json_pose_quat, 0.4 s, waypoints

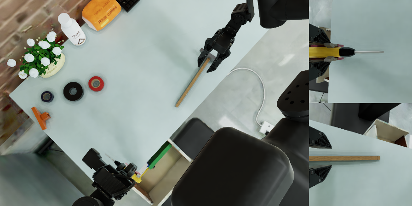R 266 -334 76, -8 52 -85, 99 15 1, 34. L 194 163 67, -8 -10 -99, 10 -99 9, 30. Camera 199 22 998, 11 -12 -99, -73 -69 0
{"right": {"position": [0.266, -0.334, 0.076], "rotation": [0.206, -0.625, -0.731, -0.180], "gripper": 0.034}, "left": {"position": [0.194, 0.163, 0.067], "rotation": [0.046, 0.997, 0.048, -0.043], "gripper": 0.030}}

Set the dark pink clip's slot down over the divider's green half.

{"left": {"position": [0.137, 0.166, 0.065], "rotation": [0.092, 0.961, 0.262, -0.017], "gripper": 0.000}}
